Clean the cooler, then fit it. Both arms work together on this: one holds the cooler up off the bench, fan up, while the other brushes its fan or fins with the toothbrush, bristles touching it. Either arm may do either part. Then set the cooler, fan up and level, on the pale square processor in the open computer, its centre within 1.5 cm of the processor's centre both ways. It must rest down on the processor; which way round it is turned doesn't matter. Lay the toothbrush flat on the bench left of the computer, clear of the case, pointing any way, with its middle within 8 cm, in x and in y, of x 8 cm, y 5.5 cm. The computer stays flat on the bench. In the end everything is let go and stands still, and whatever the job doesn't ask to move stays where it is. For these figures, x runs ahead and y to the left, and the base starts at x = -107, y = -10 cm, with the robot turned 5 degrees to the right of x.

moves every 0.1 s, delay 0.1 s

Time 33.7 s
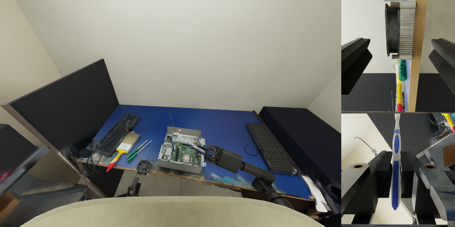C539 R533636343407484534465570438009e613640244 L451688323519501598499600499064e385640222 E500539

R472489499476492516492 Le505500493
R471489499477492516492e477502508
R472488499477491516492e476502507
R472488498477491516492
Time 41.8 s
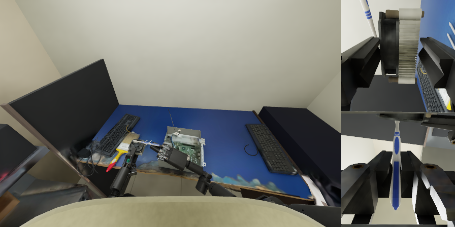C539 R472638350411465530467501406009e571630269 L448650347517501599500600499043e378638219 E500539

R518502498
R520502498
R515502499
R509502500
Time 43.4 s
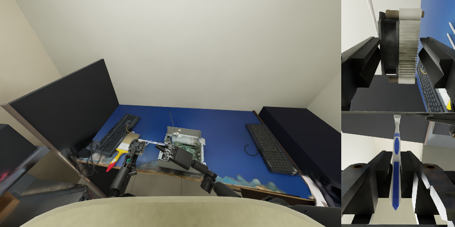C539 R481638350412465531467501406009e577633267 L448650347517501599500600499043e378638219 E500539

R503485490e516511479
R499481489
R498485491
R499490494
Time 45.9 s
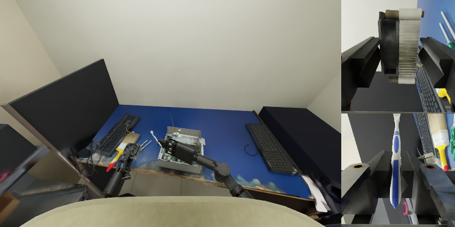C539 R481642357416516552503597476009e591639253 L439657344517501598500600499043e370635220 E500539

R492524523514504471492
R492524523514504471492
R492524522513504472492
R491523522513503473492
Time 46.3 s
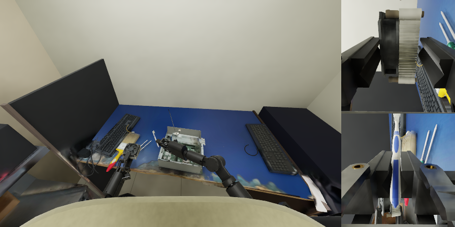C539 R478652367431537562543590494009e581636259 L439657344517501598500600499043e369635220 E500539

R490522521512501473492
R491521520512497473492
R491519520511494473492
R491519520510491473492e491480538 Le497500504
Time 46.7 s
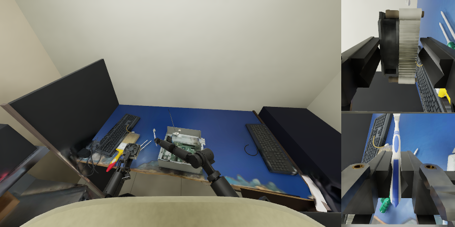C539 R475662376447551568575565509009e568630265 L439657344517501598500600499043e369635220 E500539

R490517519509489473492e495475545 Le497500505
R492516521509488473492
R492517520508487473492
R491516520507488475492
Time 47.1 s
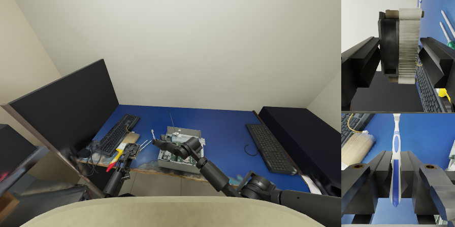C539 R471671383458562566591529530009e562618280 L439657345517501599500600499043e369635220 E500539

R492517520507489477492
R493516517506492484492
R497515514505493490492
R499509511503497494492 L500502500
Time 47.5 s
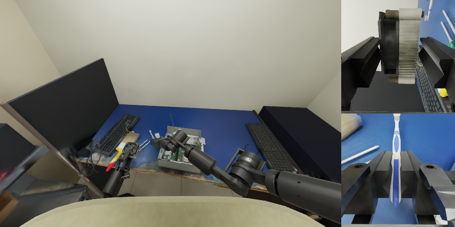C539 R468675391465565567590502544009e555606290 L439655345517501599500600499043e368637220 E500539

R499509507e503509514
R499513507500500498492 L500498500
R499512505500500498504 L500494500
R500509502 L500492500
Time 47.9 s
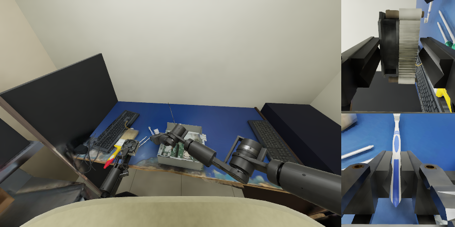C539 R463670394466566567589501545009e551599297 L434648347517501599500600499043e364635220 E500539

R500505501500501499514 L499492500e496514500
R499503500 L499491500e494504504
R499501500500500500509 L500489500
L500491500
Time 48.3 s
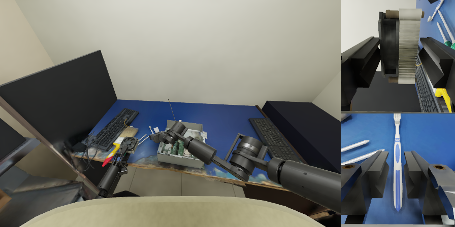C539 R470668395468567567590500544019e557599298 L440644347517501598500600499043e368637221 E500539

L500494500
L500497500
L500498500
R500501500500500499504
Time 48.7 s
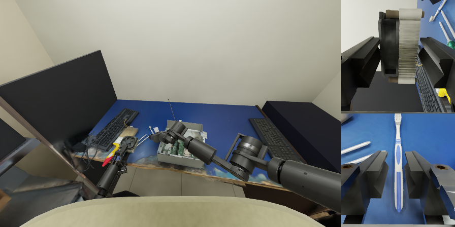C539 R470668395467566567590500544019e557599298 L440642347518501598500600499043e368636220 E500539

hold
hold
hold
hold
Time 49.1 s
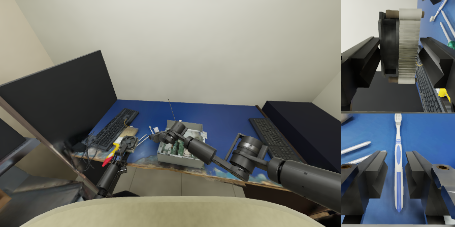C539 R470668395467566567590500544021e558600298 L440642347517501598500600499043e368637220 E500539

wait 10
R500498499
R501496498
R503490493501498501500
R504485489502497502500
R509483480504494502500
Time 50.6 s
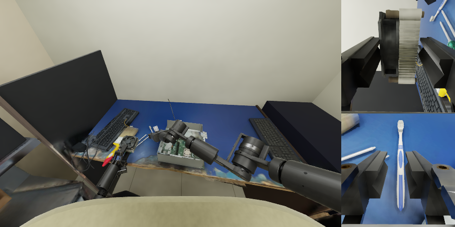C539 R470663393465565568589500546021e562602299 L440642347518501598500600499043e368637221 E500539

R511477473505490504500
R515477467507486506500 Le496500506
R518476465510485508500 Le495500506
R519477464511484511500
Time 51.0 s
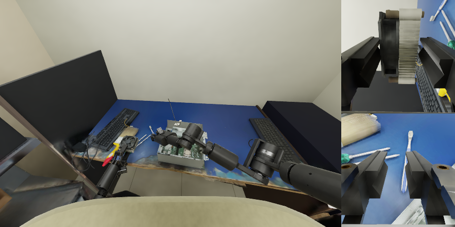C539 R474652381450555567580501560021e584612299 L440642347518501598500600499043e368636221 E500539

R518477465511483512500
R519479466510484512500
R518477466510484513500
R523479469510485512500
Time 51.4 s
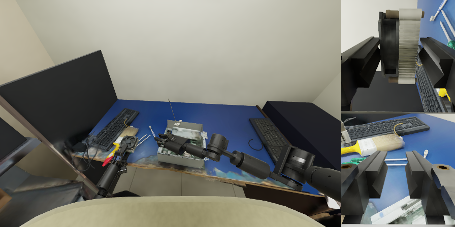C539 R481640364423530556560502580021e616615296 L440642347518501598500600499043e367636222 E500539

R528482471509486511500
R537487475507490508500
R545491479505493506500
R555497484503495504500
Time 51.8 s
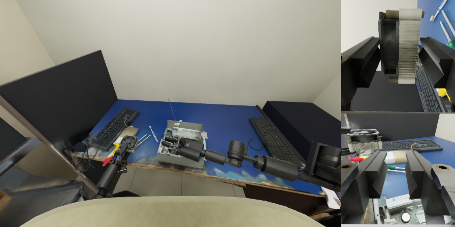C539 R496634352412514545546500589021e638606292 L440642347518501598500600499043e367636222 E500539

R563501487502497502500 L501500500
R566502488 L509498500500503500490
R566502488500499500500 L516497500500505500490
R566503489500498501500e535463478 L529494501499509501490
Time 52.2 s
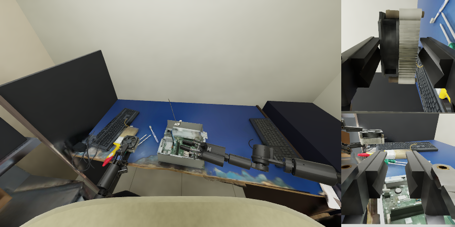C539 R522634346410511542542500591021e656593283 L444641347521501598500600499043e367637224 E500539

R566503489 L539491502499512500490
R566502489501499501500 L548488503499514499490
R566502488 L553487503499516500490
R557503489501499500500 L553488503498517500490
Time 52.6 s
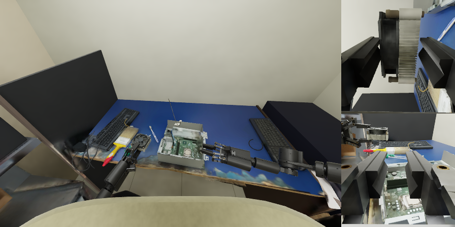C539 R549635341409509540540500592021e668581274 L463637348541503591498600497043e368638232 E500539

R549503491 L552489504498517501490
R534502494500499501500 L548491505498517501490e504502536
R522501495 L543493506498517502490e500497543
R510501497 L539497507496517503490
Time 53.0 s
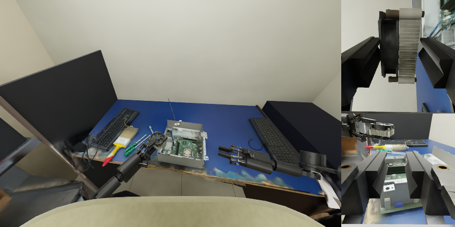C539 R564635339408508539539499592021e672576267 L481634349560507580495600495043e368638246 E500539

R503500499 L535499509496517503490
L533500509496518504490
L533500509496518505490
L530499510497517506490e499467557
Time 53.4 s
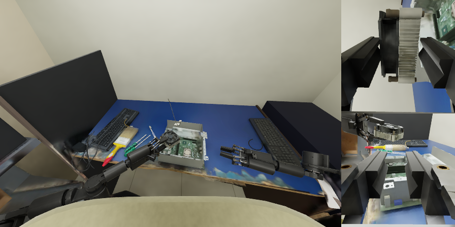C539 R565635338408508539539499592021e672576267 L498635353579516559487599490043e365628274 E500539

L529500509497517505490e509476542
L528500507496516504490
L525500506495515504490
L523500504495516506490
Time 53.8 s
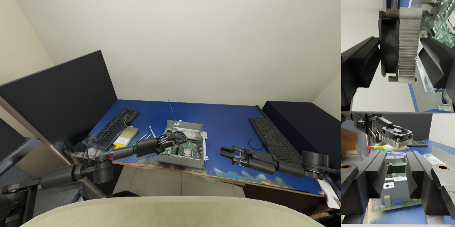C539 R565635338408508539539499592021e672576267 L507636356588525541476597493043e367618290 E500539

L523499503495517507490e518463543
L524498502495518507490e523460543
L525496500495519507490e531462540
L526494499495520507490e541473533
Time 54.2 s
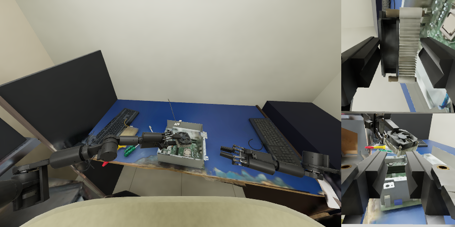C539 R565635338408508539539499592021e672576267 L513639359590535525465593495043e374608302 E500539

L526490498495520506490e549484525
L521493499495515505490
L515504501498512506490
L511511502499509505490e540496507
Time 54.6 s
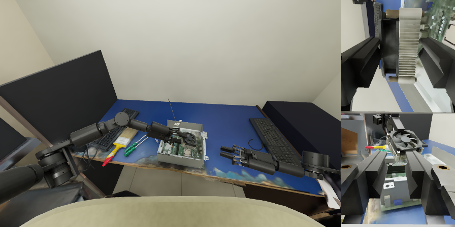C539 R565635338408508539539499592021e672576267 L521640359588547498453588502043e393600312 E500539

L508514502499508504490e539498503
L505518502499507504490
L503516501499505503490
L503509501500503501490
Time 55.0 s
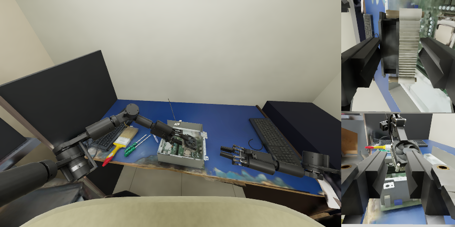C539 R565635338408508539539499592021e672576267 L522646361585552490449586506043e405597314 E500539

L502507501500502501490
L502503500
hold
hold
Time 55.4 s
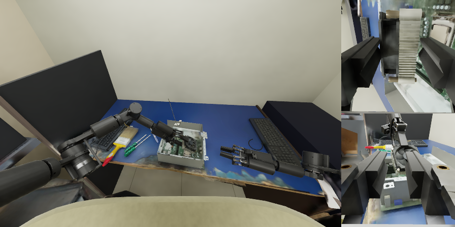C539 R565635338408508539539499592021e672576267 L523649361584553488447585507043e410595315 E500539

hold
L502503499
L503507499
L505513498500501500490
L506518497
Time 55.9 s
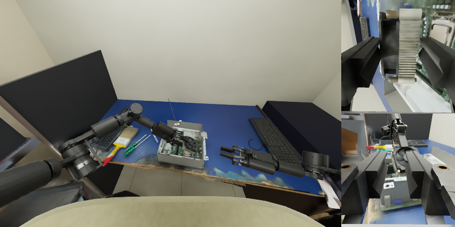C539 R565635338408508539539499592021e672576267 L524651361584553488448585508043e411596315 E500539

L505516497499501500490
L504514498e516520492
Re502504497 L504510498
R500502501 L502508499
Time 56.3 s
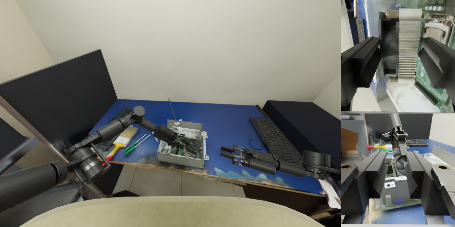C539 R565635338408508539539500592021e673575266 L525657360584553487447585507043e417599312 E500539

L502504499500501501490
R500497500 L503501499501501502490
R500498500 L504499500501501504514
L505499500500500505510
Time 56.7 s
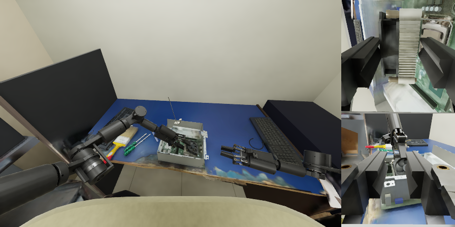C539 R565628335409508540540500591021e671569261 L526651357582556485445583509043e419593310 E500539

L506500499501500506523
L505503499502500508517
L504505499502501509519e508483506
L504505499502501509511e510479506
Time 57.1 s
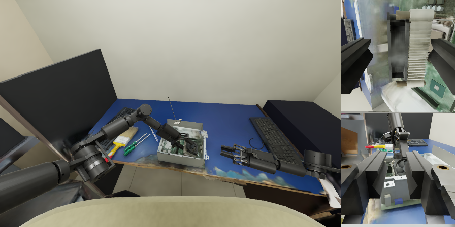C539 R565628335409508540540500591021e671569261 L528651356576563486438577510064e422589311 E500539

L502505500502500509510
L501506500502500509505
L500506500501500508500
L499506501501500508500
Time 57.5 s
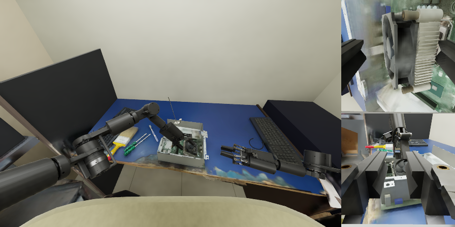C539 R565628335409508540540500591021e671569261 L529653356567574488427568512075e428581313 E500539

L498505501501500507500
L499505500501501506500
L499505500501500506500
Re501503498 L498506500501500505500
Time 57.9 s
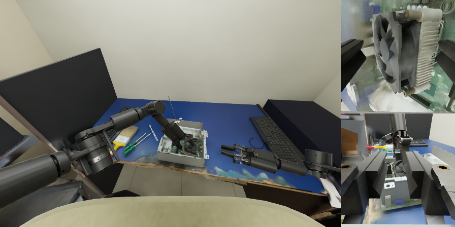C539 R565627335409508540540500591021e672568260 L528654356560580489421561513075e432575313 E500539

Re503504495 L498504501501501504500
R500497500 L499504501501500504500
R501498500 L499504501500500503500
R500497500e505508490 L499502500500501503500e501507502
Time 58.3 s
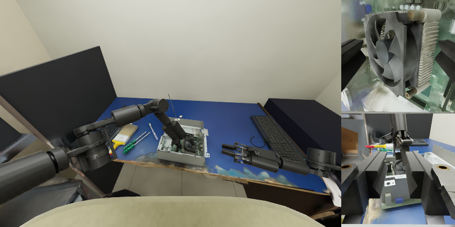C539 R565626335408508538538500592021e674570262 L526655356555583492418555512075e433572312 E500539

R500498500e503506493 L498501501e500506501
R500497500 L497499501
R500494500 L495493501
R500494499 L494490502
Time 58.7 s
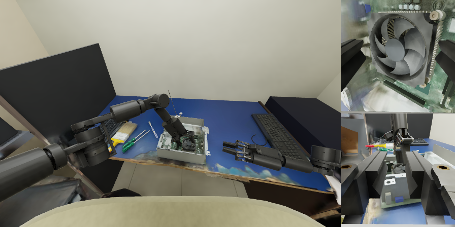C539 R566621336408508538539499592021e676566261 L527648357554584491417554513075e434567314 E500539

R500495500 L490484502
R500497500 L486480502e481511505
L479476502e476515506
L474474502
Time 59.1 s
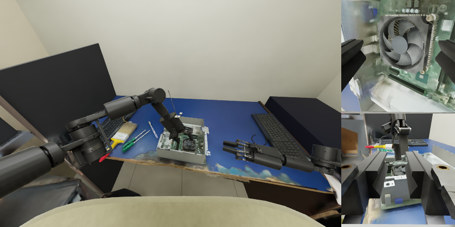C539 R566620336408508539539500592021e676565261 L523640357553584490417554513075e428567316 E500539

L470473501
L469473501
L476481501e485510501
L485488501e495513499
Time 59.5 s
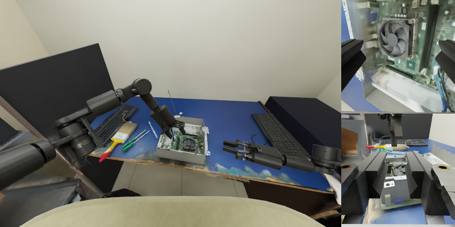C539 R566620336408508539539500592021e676565261 L510628359553584491417554513075e416568318 E500539

L493496499
L498499499
hold
hold
